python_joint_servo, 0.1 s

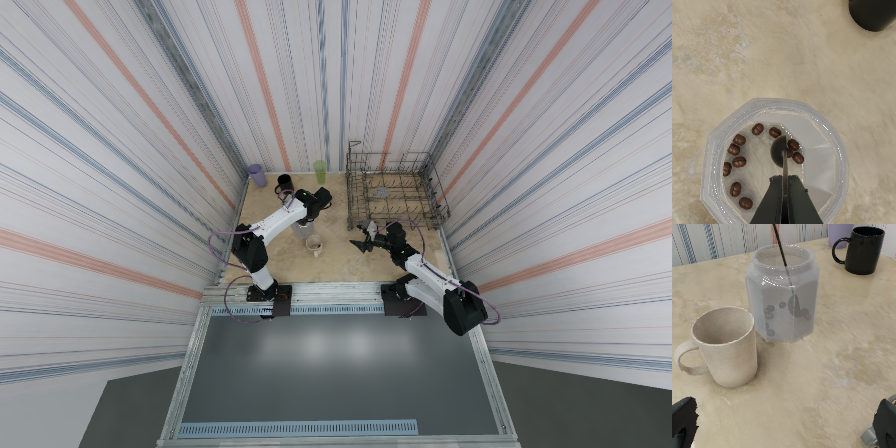R joints 26 53 18 15 -37 -12, 220 -87 178, 42 86 -28, 90 -44 -1, 80. L joints -41 99 88 -74 -39 -102, 322 172 199, 46 45 -77, 84 -49 22, 3. Camera -167 -2 954, 49 0 -87, -1 -100 -1
right.servo_j([0.459, 0.922, 0.319, 0.255, -0.637, -0.201])
right.gripper.move(0.080)
left.servo_j([-0.707, 1.720, 1.529, -1.284, -0.682, -1.787])
left.gripper.move(0.003)

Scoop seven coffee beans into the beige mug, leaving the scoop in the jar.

left.servo_j([-0.701, 1.751, 1.554, -1.277, -0.671, -1.783])
left.gripper.move(0.000)
